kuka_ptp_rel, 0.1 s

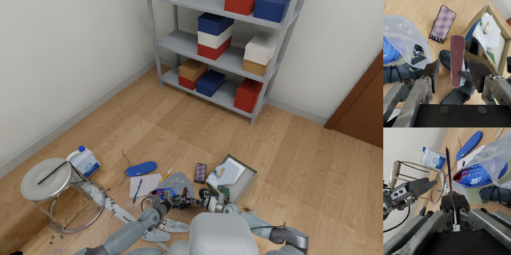R joints -32 56 -46 83 98 -8 -16, 434 115 242, 33 90 -29, 34 -40 -85, 3. L joints 66 -28 7 -114 -92 7 -14, 442 160 273, 67 -47 -58, -9 -83 55, 43. Camera -65 63 1548, 65 3 -76, 5 -100 0

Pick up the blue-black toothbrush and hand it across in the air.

R: PTP_REL {A1 -0.13, A2 -1.34, A3 1.17, A4 0.54, A5 1.98, A6 0.00, A7 0.71}
R: GRIP(0.0)
L: PTP_REL {A1 0.11, A2 1.91, A3 -0.65, A4 1.83, A5 -0.81, A6 1.29, A7 1.96}
L: GRIP(43.6)
